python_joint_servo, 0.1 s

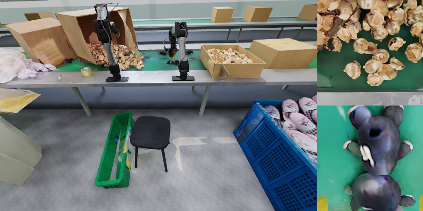R joints 10 125 102 -71 0 -58, 403 -234 738, -5 -1 -100, 92 -39 -4, 76. L joints 14 78 98 -84 6 11, 273 351 983, 45 1 -89, 2 -100 0, 94. Camera -1021 -105 1273, 75 2 -67, 1 -100 -2
right.servo_j([0.173, 2.178, 1.788, -1.231, 0.007, -1.005])
right.gripper.move(0.076)
left.servo_j([0.241, 1.357, 1.708, -1.468, 0.097, 0.200])
left.gripper.move(0.094)

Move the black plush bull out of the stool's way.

right.servo_j([0.178, 2.208, 1.698, -1.075, 0.005, -1.011])
